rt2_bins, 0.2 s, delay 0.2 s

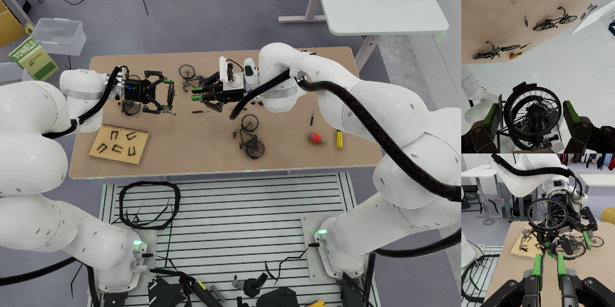R 421 91 257, 8 97 -23, 99 -5 14, 17. L 473 178 186, 3 -95 -31, 87 -12 47, 76. Camera -143 4 1028, 41 -2 -91, -5 -100 0

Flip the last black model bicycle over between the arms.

0 127 137 128 128 128 127 203 132 128 137 115 143 129 142
